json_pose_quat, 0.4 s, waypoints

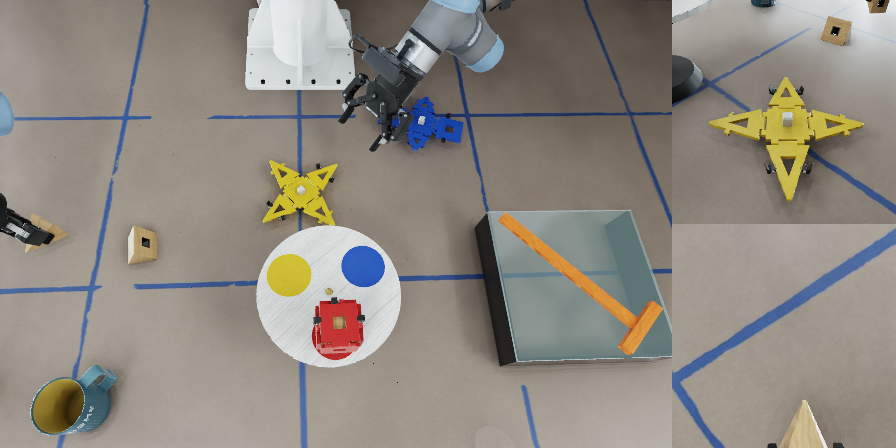R 504 -489 60, -10 12 -99, -54 -84 -5, 40. L 322 112 88, 45 -55 -71, -78 -63 0, 88. Camera 846 8 819, -41 7 -91, 5 100 5
{"right": {"position": [0.504, -0.489, 0.060], "rotation": [0.045, -0.956, 0.282, 0.067], "gripper": 0.040}, "left": {"position": [0.322, 0.112, 0.088], "rotation": [0.166, 0.835, -0.396, 0.346], "gripper": 0.088}}

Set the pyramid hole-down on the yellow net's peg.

{"right": {"position": [0.495, -0.458, 0.070], "rotation": [-0.019, -0.929, 0.222, -0.297], "gripper": 0.000}, "left": {"position": [0.323, 0.113, 0.088], "rotation": [0.163, 0.836, -0.394, 0.345]}}
